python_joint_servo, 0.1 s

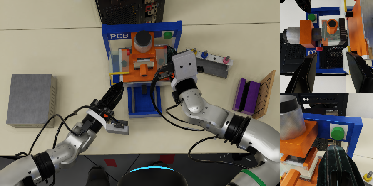R joints -73 -65 74 -18 90 -4 -42, 400 -61 193, 93 31 -19, 31 -95 1, 0. L joints -38 68 -63 -31 26 23 19, 317 64 140, 81 -59 0, 1 1 -100, 41. Camera 70 13 938, 28 0 -96, 0 -100 0
right.servo_j([-1.278, -1.127, 1.295, -0.317, 1.576, -0.073, -0.736])
right.gripper.move(0.000)
left.servo_j([-0.661, 1.180, -1.099, -0.539, 0.461, 0.410, 0.338])
left.gripper.move(0.041)

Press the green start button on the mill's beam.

left.servo_j([-0.612, 1.267, -1.076, -0.563, 0.427, 0.345, 0.399])
left.gripper.move(0.042)
